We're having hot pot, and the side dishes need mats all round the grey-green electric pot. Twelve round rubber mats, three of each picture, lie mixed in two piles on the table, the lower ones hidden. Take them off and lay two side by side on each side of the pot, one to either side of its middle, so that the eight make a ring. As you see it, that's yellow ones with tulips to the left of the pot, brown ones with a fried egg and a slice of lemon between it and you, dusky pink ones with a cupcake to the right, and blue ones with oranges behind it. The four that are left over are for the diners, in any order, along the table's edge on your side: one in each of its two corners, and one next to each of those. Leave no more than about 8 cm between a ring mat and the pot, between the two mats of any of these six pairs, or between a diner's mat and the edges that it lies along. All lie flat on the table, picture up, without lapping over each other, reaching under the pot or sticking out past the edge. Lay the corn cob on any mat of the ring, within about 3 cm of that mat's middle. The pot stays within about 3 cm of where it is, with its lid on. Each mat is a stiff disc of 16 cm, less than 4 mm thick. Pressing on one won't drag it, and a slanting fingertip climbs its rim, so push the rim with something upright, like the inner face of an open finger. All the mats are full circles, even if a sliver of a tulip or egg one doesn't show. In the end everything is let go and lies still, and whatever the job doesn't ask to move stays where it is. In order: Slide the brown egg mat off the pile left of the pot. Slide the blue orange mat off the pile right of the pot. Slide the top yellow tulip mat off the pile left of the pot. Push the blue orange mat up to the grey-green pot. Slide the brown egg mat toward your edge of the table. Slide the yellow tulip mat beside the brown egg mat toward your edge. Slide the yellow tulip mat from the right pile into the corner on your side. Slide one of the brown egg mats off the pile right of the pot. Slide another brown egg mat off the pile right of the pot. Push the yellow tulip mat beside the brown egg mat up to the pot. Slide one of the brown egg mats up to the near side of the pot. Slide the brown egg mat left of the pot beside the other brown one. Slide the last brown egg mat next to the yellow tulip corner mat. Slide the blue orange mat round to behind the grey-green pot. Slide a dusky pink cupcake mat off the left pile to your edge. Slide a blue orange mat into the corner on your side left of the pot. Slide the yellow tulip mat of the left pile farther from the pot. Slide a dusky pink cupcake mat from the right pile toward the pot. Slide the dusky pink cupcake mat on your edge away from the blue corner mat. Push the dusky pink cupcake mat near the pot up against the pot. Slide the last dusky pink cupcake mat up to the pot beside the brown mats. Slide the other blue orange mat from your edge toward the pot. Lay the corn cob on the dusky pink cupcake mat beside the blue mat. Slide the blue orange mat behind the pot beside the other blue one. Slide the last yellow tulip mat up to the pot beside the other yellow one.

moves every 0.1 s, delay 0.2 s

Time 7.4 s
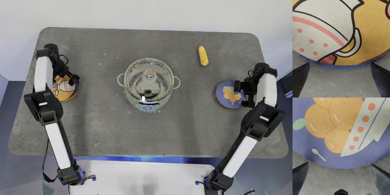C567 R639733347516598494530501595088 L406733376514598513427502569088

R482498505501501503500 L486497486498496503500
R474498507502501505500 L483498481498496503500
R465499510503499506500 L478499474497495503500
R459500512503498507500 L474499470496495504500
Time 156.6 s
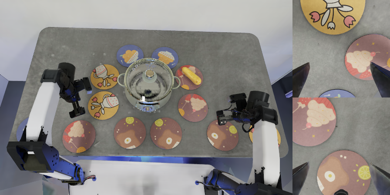C567 R596702315493594533598501518088 L430702325500600499538499407088

hold
hold
hold
hold
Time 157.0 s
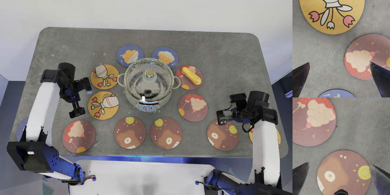C567 R596702315493594533598501518088 L430702325500600499538499407088

hold
hold
hold
hold
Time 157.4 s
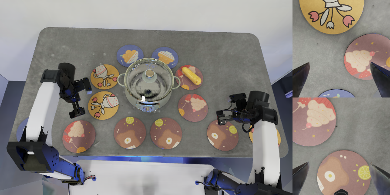C567 R596702315493594533598501518088 L430702324500600499538499407088

hold
hold
hold
hold
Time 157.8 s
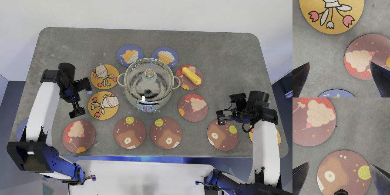C567 R596702315493594533598501518088 L430702324500600499538499407088

done
